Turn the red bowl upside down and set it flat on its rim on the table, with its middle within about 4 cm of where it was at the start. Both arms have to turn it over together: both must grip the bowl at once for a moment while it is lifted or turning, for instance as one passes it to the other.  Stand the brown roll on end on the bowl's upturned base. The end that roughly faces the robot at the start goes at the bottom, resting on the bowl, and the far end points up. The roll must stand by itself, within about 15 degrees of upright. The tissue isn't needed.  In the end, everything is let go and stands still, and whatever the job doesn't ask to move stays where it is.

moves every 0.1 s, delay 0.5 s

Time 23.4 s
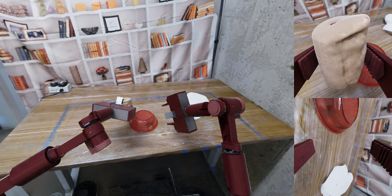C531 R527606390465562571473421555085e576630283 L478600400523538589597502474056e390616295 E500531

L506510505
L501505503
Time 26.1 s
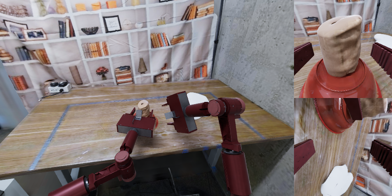C531 R527606390465562571473421555085e576630283 L498608401522505597597499478089e405631283 E500531

hold
hold
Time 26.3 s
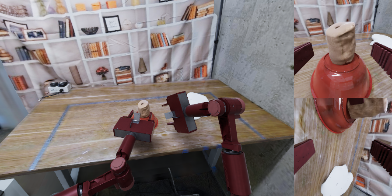C531 R527606390465562571473421555085e576630283 L496606393522504597597499478089e402633280 E500531

hold
hold
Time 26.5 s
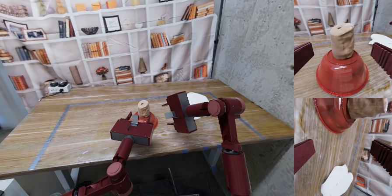C531 R527606390465562571473421555085e576630283 L495605389522505597597499478089e400634278 E500531

hold
hold
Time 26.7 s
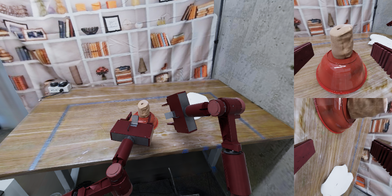C531 R527606390465562571473421555085e576630283 L495605388522505597597499478089e400634278 E500531

hold
hold
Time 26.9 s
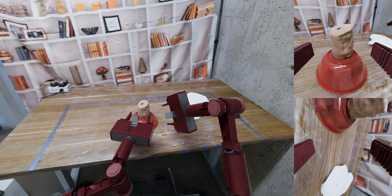C531 R527606390465562571473421555085e576630283 L495605388522505597597499478089e400634278 E500531

hold
hold
